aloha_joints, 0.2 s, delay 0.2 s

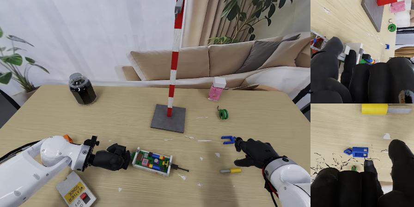R joints -119 -60 98 -115 -63 4 23, 376 -326 87, 22 46 -86, -90 44 1, 39, tips 4 -122 207, 15 -165 197, -4 -128 129, 4 -129 100, 23 -132 101. L joints 71 -47 -47 -78 155 6 64, 411 125 49, 65 -22 -73, -30 -95 2, 17, tips -9 148 191, 0 164 183, -21 139 96, -6 135 87, 10 128 81. Camera 161 -12 621, 68 1 -74, 0 -100 -1
[1.244, -0.820, -0.828, -1.366, 2.712, 0.097, 1.122, 0.18, -0.009, 0.148, 0.191, 0.000, 0.164, 0.183, -0.021, 0.139, 0.096, -0.006, 0.135, 0.087, 0.010, 0.128, 0.081, -2.078, -1.045, 1.718, -2.014, -1.107, 0.065, 0.404, 0.40, 0.004, -0.122, 0.207, 0.015, -0.165, 0.197, -0.004, -0.128, 0.129, 0.004, -0.129, 0.100, 0.023, -0.132, 0.101]

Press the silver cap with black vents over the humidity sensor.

[1.248, -0.807, -0.831, -1.390, 2.704, 0.083, 1.119, 0.23, -0.009, 0.149, 0.191, 0.000, 0.163, 0.182, -0.021, 0.139, 0.096, -0.006, 0.135, 0.087, 0.010, 0.128, 0.081, -2.069, -1.003, 1.812, -1.919, -1.037, 0.000, 0.377, 0.39, 0.004, -0.122, 0.207, 0.015, -0.165, 0.197, -0.004, -0.128, 0.129, 0.004, -0.129, 0.100, 0.023, -0.132, 0.101]
